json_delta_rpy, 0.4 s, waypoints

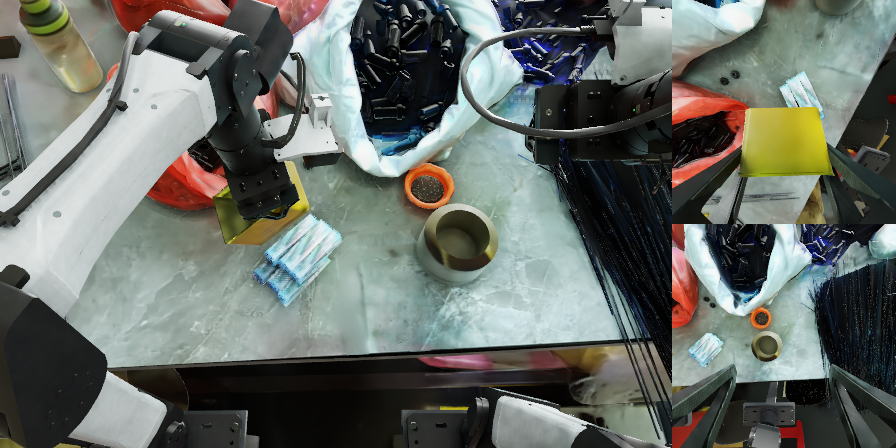R 276 -259 319, 46 -1 -89, 0 -100 1, 98. L 295 70 182, 9 -14 -99, -94 -33 -4, 74. Camera -2 -4 697, 43 -2 -90, 0 -100 2

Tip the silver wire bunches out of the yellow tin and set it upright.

{"right": {"position": {"x": 0.0, "y": 0.0, "z": 0.1}}, "left": {"position": {"x": -17.9, "y": 56.5, "z": -24.9}, "rotation": {"roll": 19.5, "pitch": 7.2, "yaw": -11.6}, "grip": 0.33}}
